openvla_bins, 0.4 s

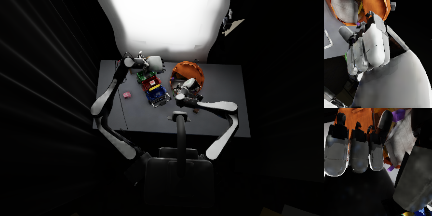R 242 -105 1181, 37 36 86, -19 93 -31, 32, tips 31 104 75, 33 45 81, 25 75 10, 40 75 -2, 55 74 -17. L -54 -224 1063, 11 64 76, 95 -29 10, 48, tips 33 -111 71, 34 -38 74, 16 -73 11, 30 -72 -4, 44 -72 -18. Camera 1192, 2 -31 -95

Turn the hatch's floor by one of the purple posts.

131 114 136 128 128 128 78 128 128 128 128 128 128 128 128 128 128 128 128 128 128 128 128 128 128 128 128 128 143 128 128 128 128 128 128 128 128 128 128 128 128 128 128 128
